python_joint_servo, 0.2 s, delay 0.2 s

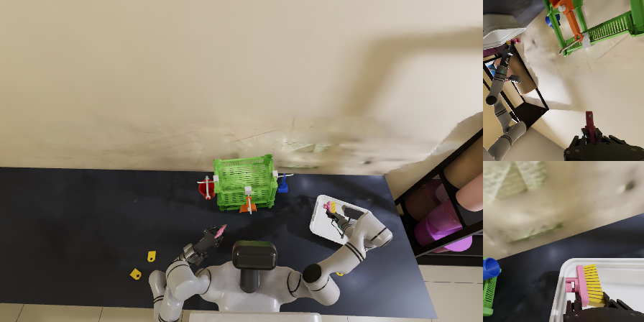R joints 59 44 138 -93 109 -42 36, 390 -441 138, 69 7 -72, -15 -96 -24, 38. L joints 46 -106 97 114 35 76 135, 202 115 392, 57 -75 33, 65 66 38, 15. Camera -126 14 1422, 54 2 -84, 3 -100 -1
right.servo_j([1.031, 0.770, 2.414, -1.628, 1.902, -0.730, 0.636])
right.gripper.move(0.038)
left.servo_j([0.802, -1.851, 1.684, 1.981, 0.609, 1.320, 2.348])
left.gripper.move(0.015)

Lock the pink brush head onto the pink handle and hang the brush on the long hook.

right.servo_j([1.228, 0.777, 2.472, -1.909, 1.666, -0.849, 0.666])
right.gripper.move(0.000)
left.gripper.move(0.000)
